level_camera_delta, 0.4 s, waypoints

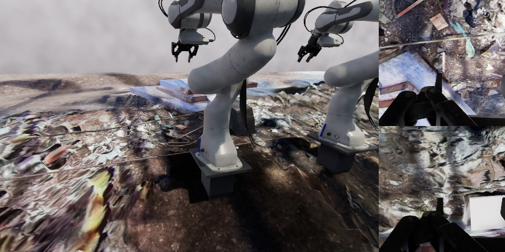R 739 44 1359, -14 88 46, -96 -1 -27, 66. L -36 36 1141, -17 86 48, -96 -3 -28, 66. Camera 533, 0 34 94, 100 0 0

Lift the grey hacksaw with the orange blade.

R328542487475513519474 L432615487492453482474
